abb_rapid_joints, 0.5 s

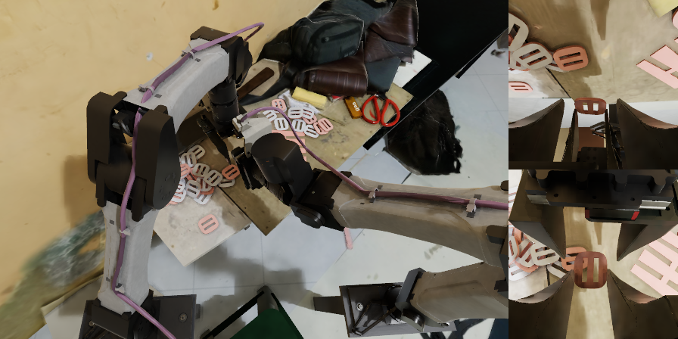R joints 51 95 48 16 16 9, 311 42 84, 74 46 -50, 53 -85 2, 37. L joints -24 132 118 -83 8 -54, 342 59 77, -16 -7 -98, 50 -87 -2, 61. Camera 25 56 619, 44 -5 -89, -5 -100 3
T_ROB_R: MoveAbsJ [50.6,94.8,47.6,15.9,16.4,8.6], vmax, fine, tool0;
T_ROB_R: g_MoveTo 36.5;
T_ROB_L: MoveAbsJ [-24.2,131.5,118.0,-83.1,7.6,-53.9], vmax, fine, tool0;
T_ROB_L: g_MoveTo 60.8;

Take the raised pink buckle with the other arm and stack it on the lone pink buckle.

T_ROB_R: MoveAbsJ [50.4,94.6,47.6,16.9,16.7,11.7], vmax, fine, tool0;
T_ROB_R: g_MoveTo 0.0;
T_ROB_L: MoveAbsJ [-24.1,131.7,118.0,-83.2,8.1,-51.7], vmax, fine, tool0;
T_ROB_L: g_MoveTo 60.9;
